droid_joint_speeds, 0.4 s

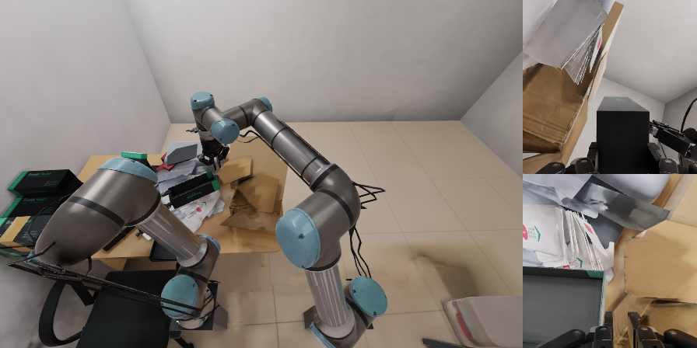R joints 128 -60 53 -83 -90 186, 472 233 328, -1 0 -100, 53 -85 0, 18. L joints -15 -106 -116 -142 46 249, 364 425 243, 48 -88 5, 32 23 92, 49. Camera -120 53 987, 64 -1 -77, -1 -100 1

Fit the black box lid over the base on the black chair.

[0.00, 0.00, 0.00, 0.00, 0.00, 0.00, 0.79, 0.02, -0.12, 0.14, -0.01, 0.14, -0.01, 0.90]
